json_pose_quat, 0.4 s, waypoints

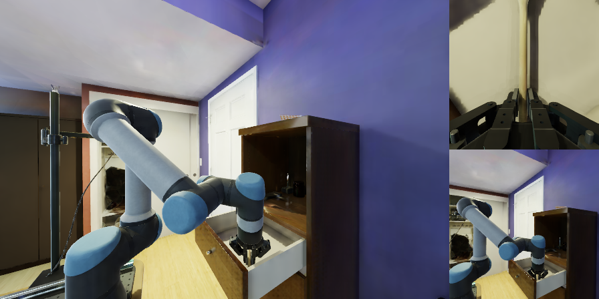R 424 -172 134, 20 25 -95, 79 -61 0, 11. Camera 120 -539 497, 50 87 0, 87 -50 0
{"arm": {"position": [0.424, -0.172, 0.134], "rotation": [0.072, -0.887, -0.433, -0.145], "gripper": 0.011}}

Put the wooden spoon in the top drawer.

{"arm": {"position": [0.424, -0.172, 0.131], "rotation": [0.073, -0.887, -0.434, -0.144], "gripper": 0.000}}
